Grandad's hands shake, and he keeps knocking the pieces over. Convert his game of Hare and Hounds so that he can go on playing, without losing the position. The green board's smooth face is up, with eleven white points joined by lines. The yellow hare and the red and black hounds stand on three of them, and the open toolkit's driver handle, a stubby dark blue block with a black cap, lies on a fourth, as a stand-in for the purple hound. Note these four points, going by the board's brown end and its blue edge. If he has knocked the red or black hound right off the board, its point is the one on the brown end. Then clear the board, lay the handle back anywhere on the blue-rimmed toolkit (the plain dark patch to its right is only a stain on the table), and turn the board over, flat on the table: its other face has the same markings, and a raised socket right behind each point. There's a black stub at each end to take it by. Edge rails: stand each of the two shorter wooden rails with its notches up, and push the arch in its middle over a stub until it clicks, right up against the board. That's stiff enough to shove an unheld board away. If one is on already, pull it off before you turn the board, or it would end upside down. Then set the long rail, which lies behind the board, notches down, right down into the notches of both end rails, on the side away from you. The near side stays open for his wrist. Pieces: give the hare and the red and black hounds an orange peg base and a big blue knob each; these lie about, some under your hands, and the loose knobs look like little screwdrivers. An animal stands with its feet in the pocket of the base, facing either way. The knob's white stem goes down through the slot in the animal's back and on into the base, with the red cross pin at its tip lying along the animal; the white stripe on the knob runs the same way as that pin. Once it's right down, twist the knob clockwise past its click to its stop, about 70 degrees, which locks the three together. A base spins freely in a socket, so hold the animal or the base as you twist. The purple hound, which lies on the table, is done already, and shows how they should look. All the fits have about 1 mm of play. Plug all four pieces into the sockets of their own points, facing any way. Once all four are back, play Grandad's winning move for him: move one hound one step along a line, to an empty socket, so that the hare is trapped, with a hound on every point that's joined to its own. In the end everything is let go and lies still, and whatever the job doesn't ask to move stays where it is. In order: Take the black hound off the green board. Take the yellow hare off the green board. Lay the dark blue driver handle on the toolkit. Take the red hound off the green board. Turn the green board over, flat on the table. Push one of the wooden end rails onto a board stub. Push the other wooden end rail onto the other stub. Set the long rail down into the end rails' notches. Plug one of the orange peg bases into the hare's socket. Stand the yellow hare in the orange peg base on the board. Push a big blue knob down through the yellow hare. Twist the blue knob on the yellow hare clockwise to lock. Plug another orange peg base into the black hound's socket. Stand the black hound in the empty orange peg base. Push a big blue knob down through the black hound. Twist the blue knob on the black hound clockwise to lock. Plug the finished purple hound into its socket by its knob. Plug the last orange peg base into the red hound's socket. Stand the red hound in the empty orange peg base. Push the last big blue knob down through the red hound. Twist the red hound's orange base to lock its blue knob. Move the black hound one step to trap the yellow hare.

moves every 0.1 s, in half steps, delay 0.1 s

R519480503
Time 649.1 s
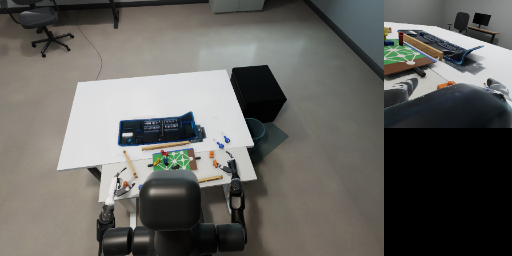C555 R551789392422505563561482577086e564788285 L420763350583504556447474580086e406788248

R537458506
R524442505508492482500
R500436504515484463500
R454458499510468455500
R424478494504456451500
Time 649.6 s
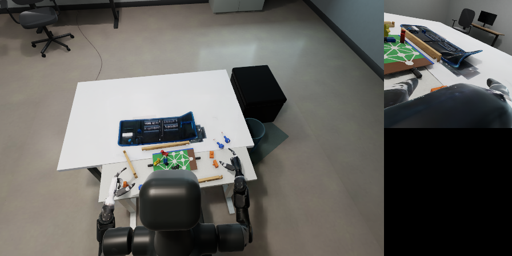C555 R552780392419513558552470580086e570785287 L420763350583504556447474580086e406788248

R399492492500452452500
R389494492497452456500
R380498491494452459500
R378496494497454462500e484480578
R378496494497456462500e467484583
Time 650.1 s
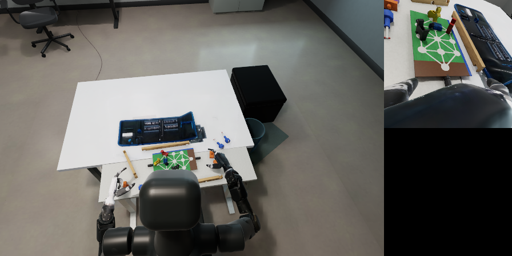C555 R526782388414547521503463593086e577779298 L420763350583504556447474580086e406788248

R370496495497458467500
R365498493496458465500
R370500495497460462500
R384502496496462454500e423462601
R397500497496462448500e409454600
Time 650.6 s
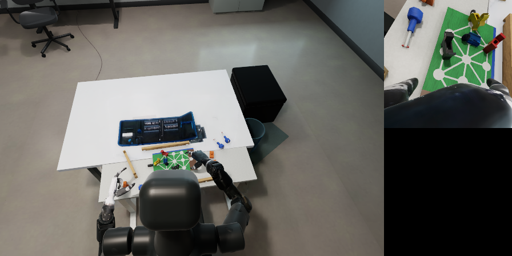C555 R497786384434574490459474587086e567773319 L420763350583504556447474580086e406788248

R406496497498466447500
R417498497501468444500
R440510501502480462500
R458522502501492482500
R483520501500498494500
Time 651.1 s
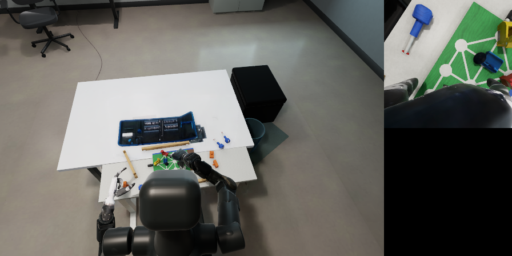C555 R479790382472593477433499574086e549763337 L420763350583504556447474580086e406788248

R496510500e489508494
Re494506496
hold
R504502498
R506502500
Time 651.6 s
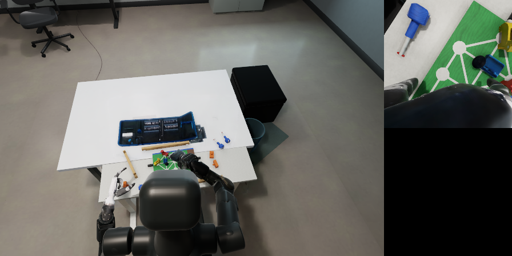C555 R478792382474594477432500574086e546763336 L420763350583504556447474580086e406788248

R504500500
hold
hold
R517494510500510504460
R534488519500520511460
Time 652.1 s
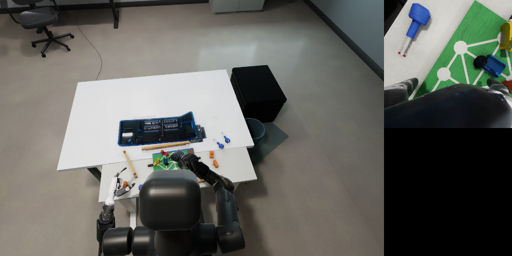C555 R478792382474594477433500574075e547764336 L420763350583504556447474580086e406788248

R561480533502534516475
R582476542503544518494
R572490538492546516500e508528471
R553506528479542513500e468532474
R510530504480524510500
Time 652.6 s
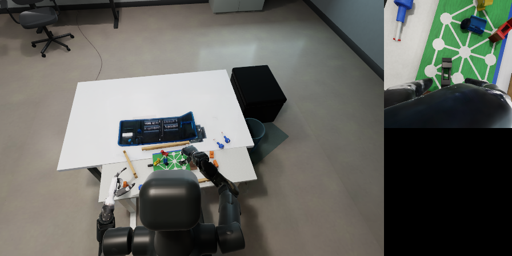C555 R494787391457589486460495592041e552767332 L420763350583504556447474580086e406788248

R482542492490506506500
R484530492
R494512496e483512490
R496500500e486508493
R495502498
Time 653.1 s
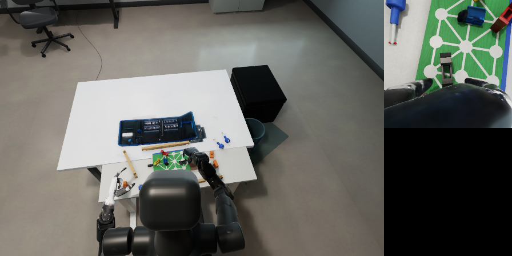C555 R493793391453587483467500594041e546771329 L420763350583504556447474580086e406788248

R497502497
hold
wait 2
R493516499
R488532496
R485538495
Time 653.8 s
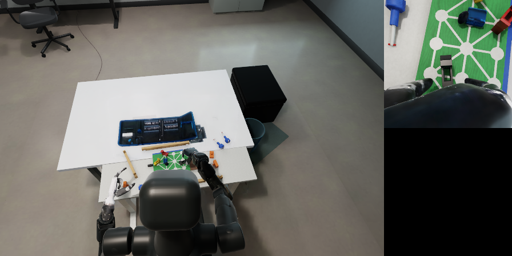C555 R492794391453587483467501594041e545773328 L420763350583504556447474580086e406788248

R484538493e466522475
R488528496e463520478
R484520493497498503500
R490510497
R496502502
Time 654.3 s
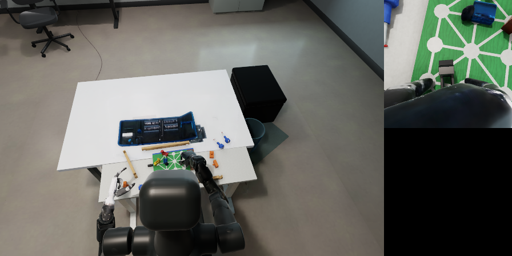C555 R490801390454587481465502594041e540776324 L420763350583504556447474580086e406788248

hold
hold
hold
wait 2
R501500502500500500469
R501500502500500500469
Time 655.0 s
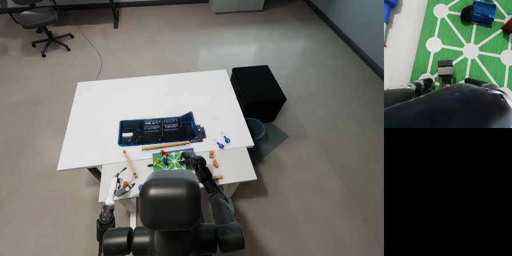C555 R489802390454587482466501594031e540776323 L420763350583504556447474580086e406788248

R500500500500500500490
R500498500
hold
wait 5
R504476500503500501500
R511452500
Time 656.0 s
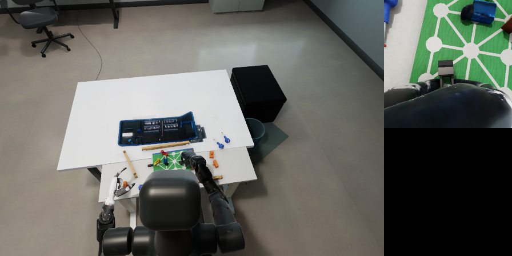C555 R489801390454587482465501594014e541776323 L420763350583504556447474580086e406788248

R557452496516502507500
R601462498527504513500
R634490490520510507500e585534433
R644512482508516499500e582524436
R635510481505516496500
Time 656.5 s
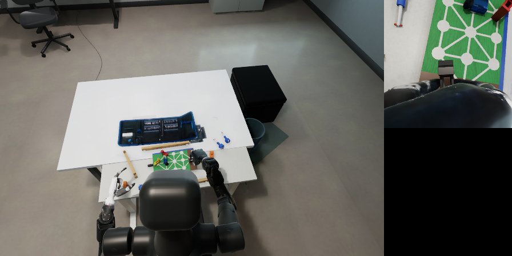C555 R507792389447585495469486594014e552779317 L420763350583504556447474580086e406788248

R631508483504514494500
R637508487501516493500
R635508486499516492500
R635508486498518490500
R632508485496518491500
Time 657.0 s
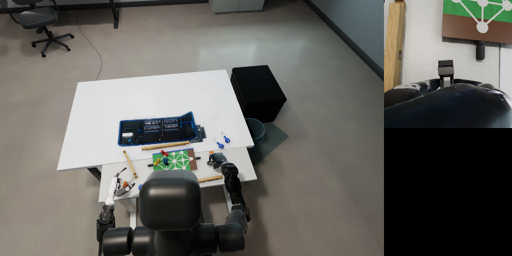C555 R536793386450587502479486597014e569779307 L420763350583504556447474580086e406788248

R632510485494518492500e581470465
R633512487491520493500e580464469
R637520485480528499500
R635526486473534509500
R589538490480524508500
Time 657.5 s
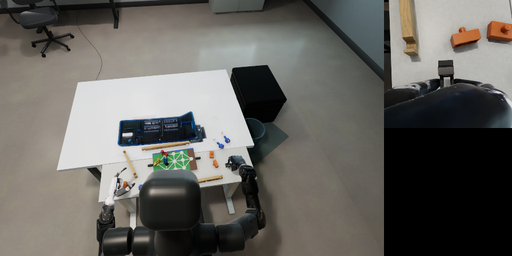C555 R565796383452588502496495600014e584773301 L420763350583504556447474580086e406788248

R545546494490512502500
R510530498e510496492
R498516496e509494496
R504504498
R506500500
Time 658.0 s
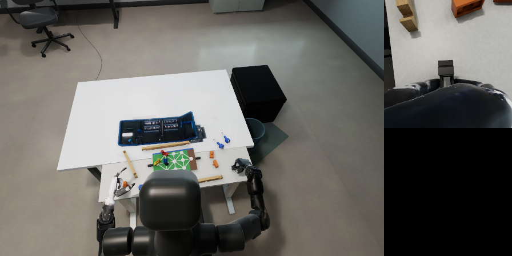C555 R574803382450587500504503600014e588771299 L420763350583504556447474580086e406788248

hold
hold
hold
hold
R502506499
R502512499500502500500
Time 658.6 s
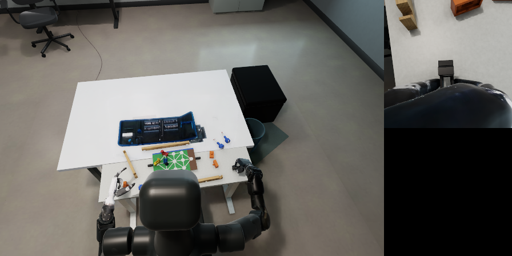C555 R574803382450587500504502600014e588771299 L420763350583504556447474580086e406788248

R499516498
R499518498499504498500
R499516498
R497512499
R499506498
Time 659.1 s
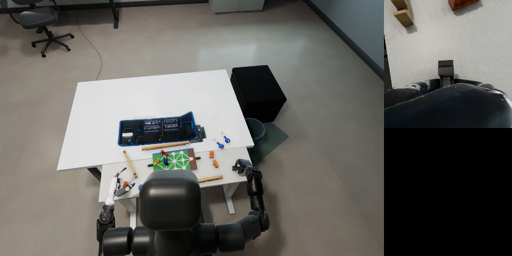C555 R575805382450587502507502600014e587772298 L420763350583504556447474580086e406788248

hold
hold
hold
R500502500500500500523
R498502501500500500523
R498502501500500500513
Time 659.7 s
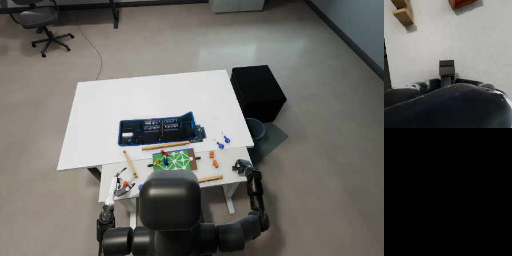C555 R575806382450587502507502600022e587772298 L420763350583504556447474580086e406788248

hold
hold
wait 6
R508476499 L506506508502496514460
R519450499 L511514515504492526460
R534436503523500493500 L517516521509490544476
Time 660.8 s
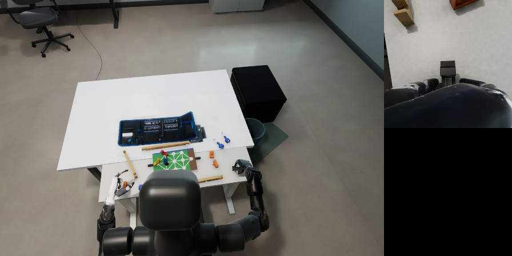C555 R575805381450587501507503600027e587773297 L420765351581510558447471580056e406788249

R547432509548504485500 L521516524514488555500
R553448502556512488500 L529516529520494559500
R556466494552522494500 L533520534522498558500
R559468497548528502500 L532526536524500557500e519514531
R559468502548530506500 L532528536525504557500e517512532
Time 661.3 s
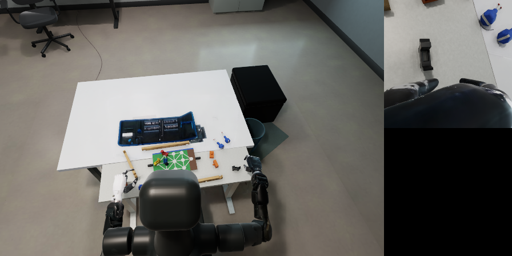C555 R588788385460581543517461590027e588775287 L425770357563539567466436569042e406789253

R563466506549534508500 L530526537526506554500
R564468508549536508500 L528526536529510555500
R551476509547536513500 L525524535529514555500
R541480509545536516500 L523524534529516555500
R521488509535526518500 L520520533531518554500e432474551
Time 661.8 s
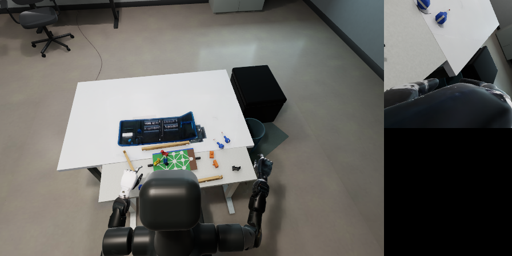C555 R604778388477551583543429556027e577783283 L432777365545548575509414550042e405790261

R508490510525518518500 L519520531531520554500e423466555
R501494508513508510500 L517520530530524557500
R498496505504502505500 L515518531531524554500
L515516531531526554500
R501496502 L517516530530528552500e445456577
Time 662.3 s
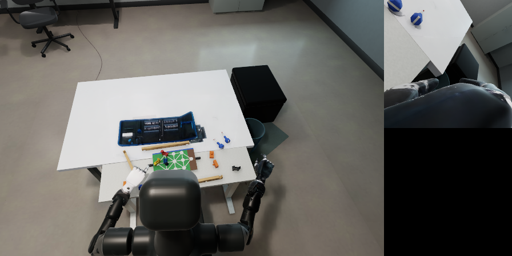C555 R607777389483537591554426540027e569786286 L437783371537546581557420520042e392784273

R501496502 L514512529529532551500e443446582
L510510529530534552500
L507506527528536553500
L508502525526536552500
L506500526525538550500
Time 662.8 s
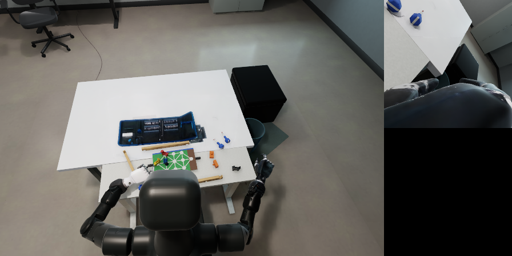C555 R607776389483537591554426540028e569786286 L440788376540544580586453482042e383773291

L508500525523538551500e475430586
L510504529521538552500e481422590
L510504530520540554500
L515510537513528536500
L520514539507514517500
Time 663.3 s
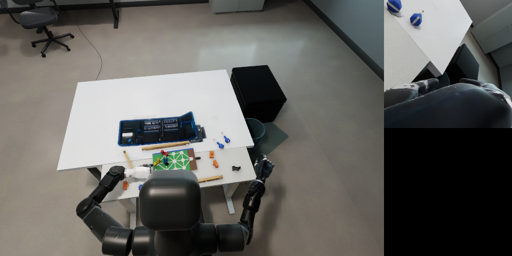C555 R607776389483537591554426540028e569786286 L442792381545550574586496450042e379760308

L518514523502506506500e519488535
L514506507e508490519
L503498503
L498496505
hold
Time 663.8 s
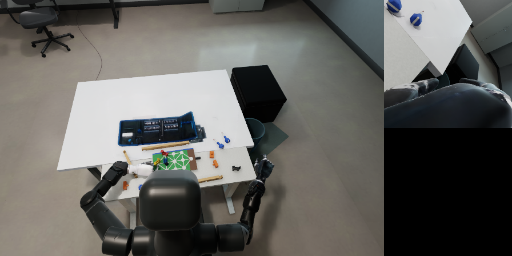C555 R607776389483537591554426540028e569786286 L445795384547552572583501445042e382758315

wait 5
L506512510
L512522519500498500500
L522528521
L525528518500500500500
L521522513e518496523
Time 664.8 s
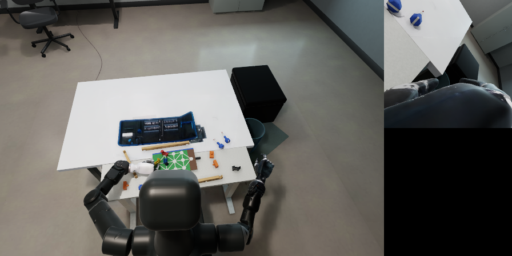C555 R607776389483537591554426540028e569786286 L445798388544551574585501448042e385759318

L516516507e510490520
L507508506
L503502503
L506500500
L506500498
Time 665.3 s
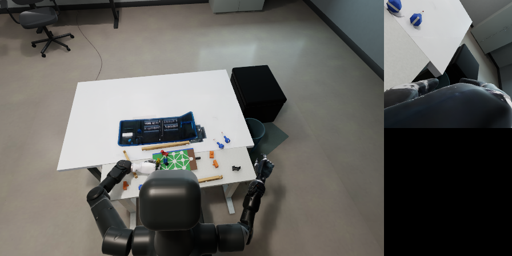C555 R607776389483537591554426540028e569786286 L447801390545551573585502447042e388758321

L506500498
L506502498
L504502498
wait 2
L500500500500500500469
L500500500500500500469
L500500500502500499490
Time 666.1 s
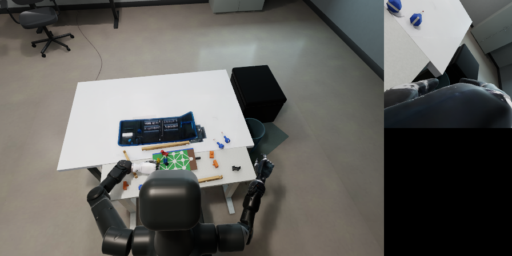C555 R607776389483537591554426540028e569786286 L448801390545551573585501447018e388758321

hold
hold
hold
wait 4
L493474499
L488448496502498499500
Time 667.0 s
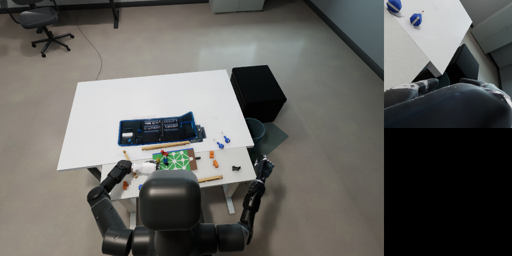C555 R607776389483537591554426540028e569786286 L448800389545551573585501447015e387758319

L439450493509472496500
L396462489517450495500
L363494467509442501500e415486388
L358514459498442505500
L360514460495444509500
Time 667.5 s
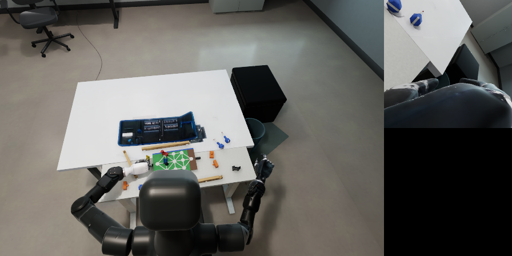C555 R607776389483537591554426540028e569786286 L430791388520542588597503477015e374755305

L362510464497446508500
L364512465497444508500
L364516465495442509500
L375518465494438502500
L383520468494436500500e497518441
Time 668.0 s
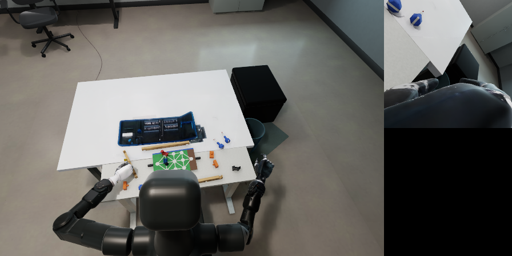C555 R607776389483537591554426540028e569786286 L398793383472543586596509527015e364751287

L408526471494436490500e511538452
L429532475493436479500
L465546482494462481500
L487552490498484490500
L494536496500494496500
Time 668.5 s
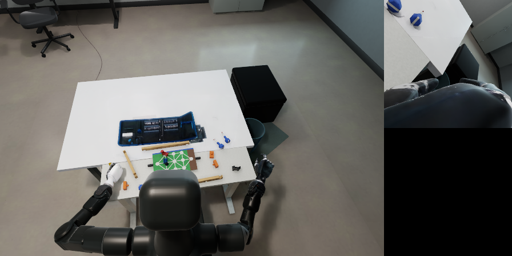C555 R607776389483537591554426540028e569786286 L379799378441550564575503566015e366757279

L501518497
hold
hold
hold
hold
L502504499
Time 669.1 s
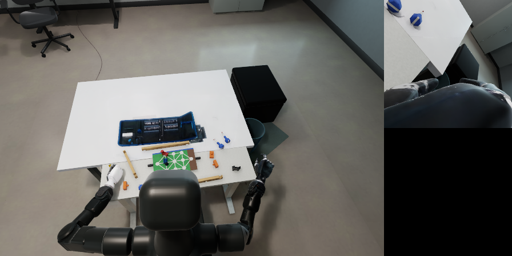C555 R607776389483537591554426540028e569786286 L378802378441551562573502568015e368760279

L502510499
L502516499497500499500
L502518499
L502514499e514520492
L502510499e511518491
